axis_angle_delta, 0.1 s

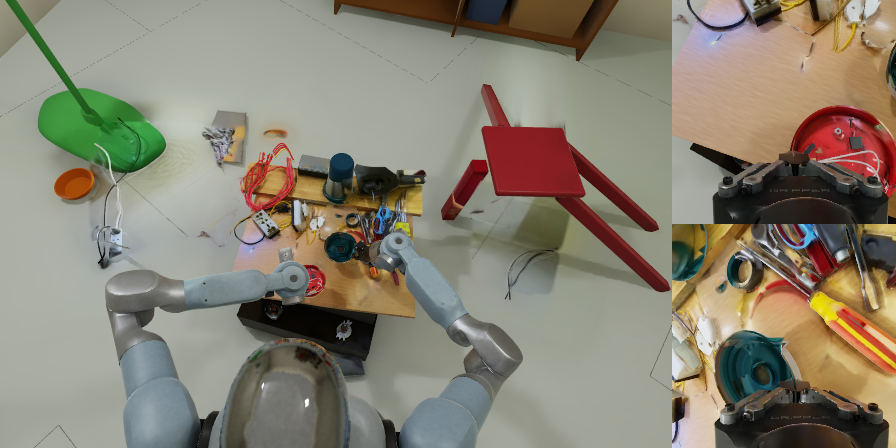R 590 -101 261, 32 38 -87, -56 -66 -50, 3. L 469 94 294, 33 9 -94, 25 -97 0, 2. Camera 2 -42 1514, 49 0 -87, 5 -100 2

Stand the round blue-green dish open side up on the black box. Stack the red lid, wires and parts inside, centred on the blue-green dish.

right position: -3.4 1.3 -0.1; rotation: 0.22 0.21 0.95 0.4; gripper: 0.0
left position: -1.0 1.4 0.0; rotation: 0.02 -0.02 -1.00 2.0; gripper: 0.0
